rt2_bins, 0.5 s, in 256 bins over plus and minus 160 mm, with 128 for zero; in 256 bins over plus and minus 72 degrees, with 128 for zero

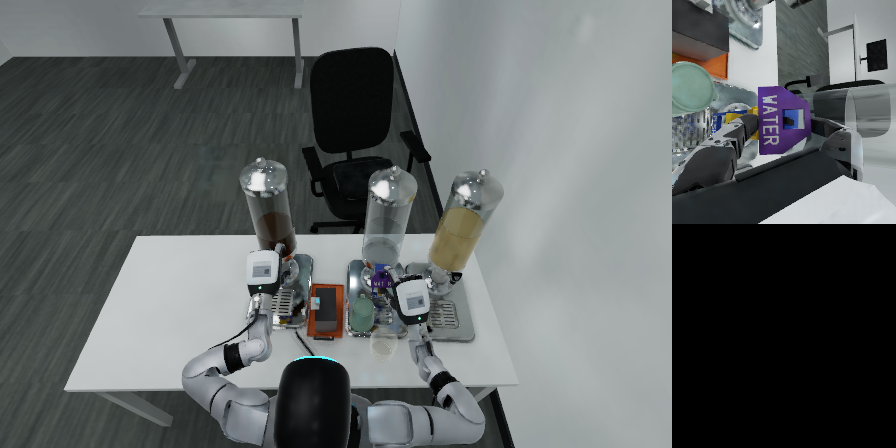R 386 -162 263, 74 48 -46, 53 -1 85, 51, tips 12 100 172, 9 172 179, -1 112 104, -22 117 102, -41 127 102. L 419 133 296, 66 -36 -66, 74 15 66, 61, tips 13 97 166, 19 179 178, 17 112 102, 38 117 97, 57 126 94. Camera -128 -36 1108, 65 2 -76, 4 -100 0

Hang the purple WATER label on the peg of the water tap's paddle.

0 135 128 121 128 128 128 253 128 128 128 128 128 128 128 128 128 128 128 128 128 128 128 128 128 128 128 128 128 79 128 128 128 128 128 128 128 128 128 128 128 128 128 128 128
